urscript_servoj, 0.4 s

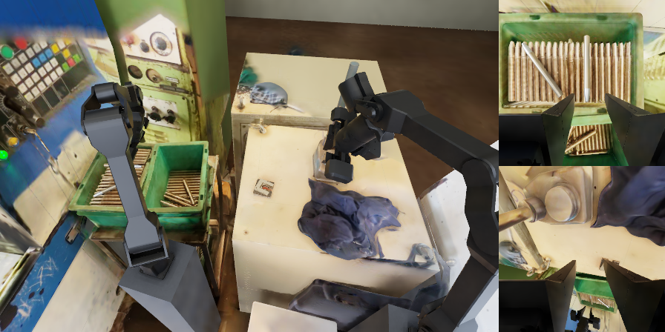R joints 36 105 94 -54 -8 120, 345 -33 155, 25 35 -90, -95 -8 -30, 34. L joints 33 120 83 -45 -20 -70, 314 584 7, -9 36 -93, 97 25 0, 38. Camera -181 17 688, 62 19 -77, 29 -96 0
servoj([0.6203, 1.8409, 1.6404, -0.9426, -0.1380, 2.0909]) # right
rq_move(153) # right
servoj([0.5675, 2.0882, 1.4415, -0.7938, -0.3572, -1.2280]) # left
rq_move(143) # left

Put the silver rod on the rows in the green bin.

rq_move(154) # right
servoj([0.5693, 2.0839, 1.4429, -0.7960, -0.3588, -1.2278]) # left
rq_move(142) # left
